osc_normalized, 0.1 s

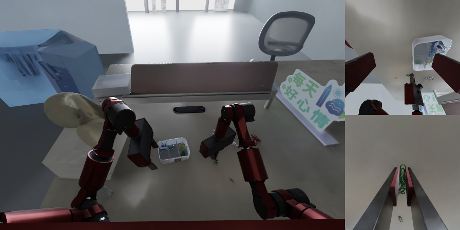R 516 -201 12, 0 0 -100, 49 -87 0, 10. L 448 72 127, 0 -34 -94, 100 1 0, 92. Base. Head 0 45. Camera 92 -5 717, 71 0 -71, -1 -100 -1

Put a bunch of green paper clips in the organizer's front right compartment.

[-0.007, -0.001, 0.018, -0.001, 0.004, 0.000, 0.87, 0.000, 0.000, 0.000, 0.000, 0.000, 0.000, -0.98, 0.000, 0.000, 0.000, 0.000, 0.000]
